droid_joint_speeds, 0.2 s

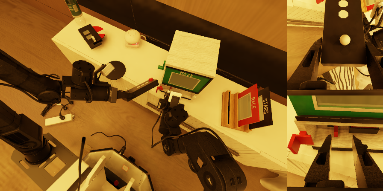R joints 43 127 -58 -79 -27 -11, 457 -15 352, 91 27 -31, 29 -96 -1, 27. L joints -35 76 -25 -42 -4 -36, 317 124 450, 60 -63 -49, -11 -67 74, 56. Camera 183 -33 919, 32 21 -92, 54 -84 0

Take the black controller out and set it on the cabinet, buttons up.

[0.01, 0.19, -0.21, -0.01, -0.13, 0.01, 0.75, 0.12, 0.15, 0.03, -0.09, 0.13, 0.38, 0.86]
